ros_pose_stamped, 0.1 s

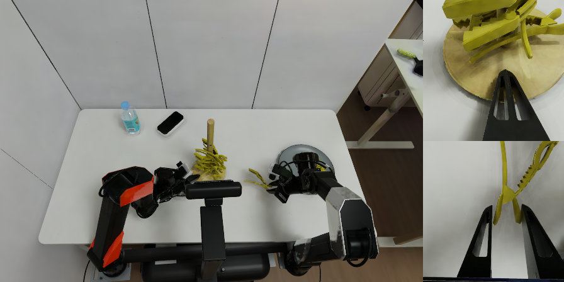R 216 -237 64, 25 54 -80, 88 -47 -4, 23. L 285 37 15, 54 -76 -37, -82 -57 -2, 0. Camera -151 5 953, 54 -2 -84, -1 -100 2
right_pose: {position: {x: 0.2158, y: -0.2368, z: 0.0642}, orientation: {x: -0.816, y: -0.485, z: -0.258, w: 0.179}}
right_gripper: {position: 0.0230}
left_pose: {position: {x: 0.2847, y: 0.0366, z: 0.0153}, orientation: {x: 0.733, y: -0.387, z: 0.500, w: 0.252}}
left_gripper: {position: 0.0000}

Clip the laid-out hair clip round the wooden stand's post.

right_pose: {position: {x: 0.2138, y: -0.2050, z: 0.1338}, orientation: {x: -0.818, y: -0.471, z: -0.279, w: 0.174}}
right_gripper: {position: 0.0000}
left_pose: {position: {x: 0.2789, y: 0.0425, z: -0.0039}, orientation: {x: 0.752, y: -0.392, z: 0.471, w: 0.244}}
